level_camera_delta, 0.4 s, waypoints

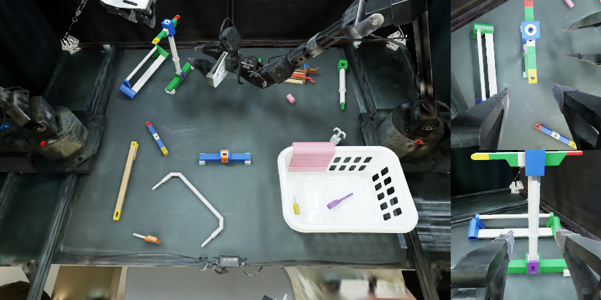R -101 540 626, -90 0 44, 44 -2 90, 39. L -207 406 594, 22 87 45, 90 0 -44, 41. Camera 674, -2 87 50, 100 2 0

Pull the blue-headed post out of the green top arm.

R445500532500501500501 L500500500500500500499
